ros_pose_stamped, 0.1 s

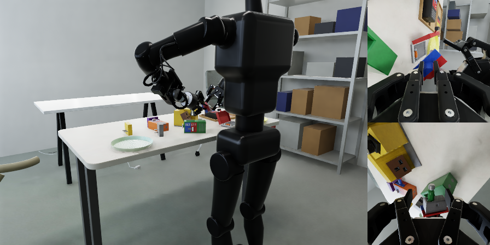R 295 -37 137, 39 43 -81, -88 -10 -47, 62. L 275 21 139, 23 -90 -36, 7 -35 93, 19. Camera -728 878 369, 79 -57 -23, -59 -81 0
right_pose: {position: {x: 0.2945, y: -0.0366, z: 0.1369}, orientation: {x: -0.740, y: 0.599, z: -0.017, w: 0.305}}
right_gripper: {position: 0.0624}
left_pose: {position: {x: 0.2748, y: 0.0214, z: 0.1390}, orientation: {x: 0.819, y: 0.096, z: 0.077, w: 0.560}}
left_gripper: {position: 0.0186}

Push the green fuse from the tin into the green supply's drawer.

right_pose: {position: {x: 0.2927, y: -0.0528, z: 0.1472}, orientation: {x: -0.754, y: 0.577, z: -0.031, w: 0.311}}
right_gripper: {position: 0.0642}
left_pose: {position: {x: 0.2787, y: 0.0425, z: 0.1476}, orientation: {x: 0.857, y: -0.008, z: 0.075, w: 0.509}}
left_gripper: {position: 0.0000}
